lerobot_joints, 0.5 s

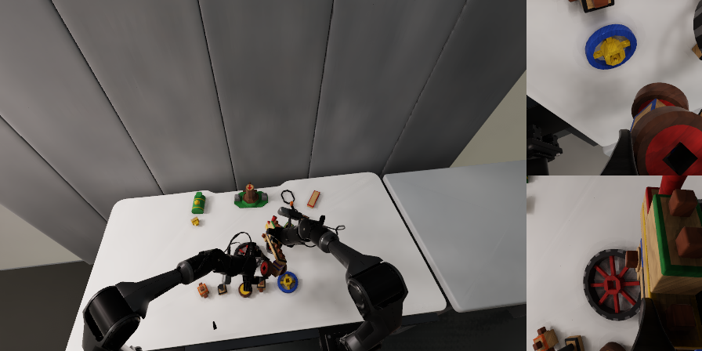R joints 17 96 -55 32 31 6, 349 -115 150, 36 40 -84, -15 -87 -48, 31. L joints -47 95 -59 -43 27 -85, 235 -59 174, 11 -65 -75, 94 -17 29, 51. Camera -75 -47 1007, 65 -4 -76, -9 -100 -3
{"right_j1.pos": 17.4, "right_j2.pos": 95.5, "right_j3.pos": -55.3, "right_j4.pos": 32.0, "right_j5.pos": 31.3, "right_j6.pos": 6.4, "right_grip.pos": 31, "left_j1.pos": -46.6, "left_j2.pos": 95.3, "left_j3.pos": -58.8, "left_j4.pos": -43.5, "left_j5.pos": 27.3, "left_j6.pos": -84.5, "left_grip.pos": 51}

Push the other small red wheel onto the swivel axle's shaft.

{"right_j1.pos": 17.8, "right_j2.pos": 95.0, "right_j3.pos": -55.1, "right_j4.pos": 34.3, "right_j5.pos": 31.0, "right_j6.pos": 5.9, "right_grip.pos": 0, "left_j1.pos": -48.4, "left_j2.pos": 96.9, "left_j3.pos": -58.9, "left_j4.pos": -44.2, "left_j5.pos": 24.7, "left_j6.pos": -85.2, "left_grip.pos": 11}
